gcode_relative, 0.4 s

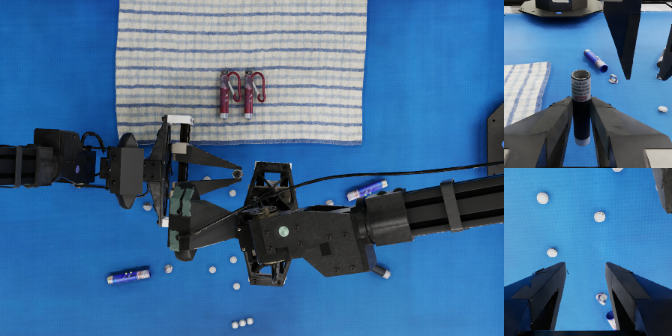R -91 -46 70, 1 -4 -100, 100 -7 2, 27. L -31 5 68, -7 -100 -1, -100 7 0, 10. Camera -20 -14 860, 0 -1 -100, -2 -100 1

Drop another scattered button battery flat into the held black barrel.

T1 G91 G1 X-16.3 Y-12.8 Z-28.3 A0.0 B0.0 C0.0 S27.8
T2 G91 G1 X0.0 Y1.0 Z-2.0 A0.0 B0.0 C0.0 S0.0
